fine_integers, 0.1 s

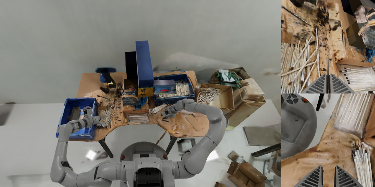R 525 -183 88, 14 34 -93, 88 38 27, 22. L 502 347 167, 55 -46 -69, -5 -85 53, 3. Camera -131 34 1445, 56 -1 -83, -2 -100 0
52517,-18313,8801,-16152,-25538,-5626,2156,50247,34750,16682,24758,1503,7692,304

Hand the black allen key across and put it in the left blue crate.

52553,-18584,8619,-17362,-24966,-5130,2178,50683,38572,17150,25042,1423,7959,0
